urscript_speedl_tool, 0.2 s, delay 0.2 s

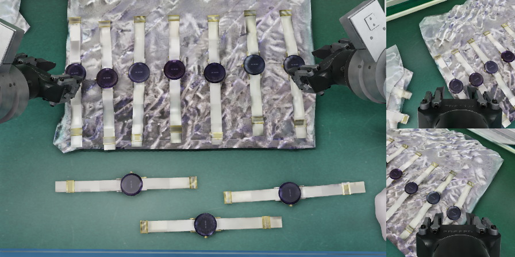R 166 797 292, -28 88 38, 81 0 59, 48. L -203 797 277, 21 88 42, 89 1 -46, 49. Camera 855, -1 97 23, 100 1 0

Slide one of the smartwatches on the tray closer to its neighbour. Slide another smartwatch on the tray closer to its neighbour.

speedl(in_tool([-0.002, 0.001, 0.033, 0.00, 0.00, 0.00]), a=5) # right
rq_move(137) # right
speedl(in_tool([0.000, -0.002, 0.030, 0.00, 0.00, 0.00]), a=5) # left
rq_move(135) # left
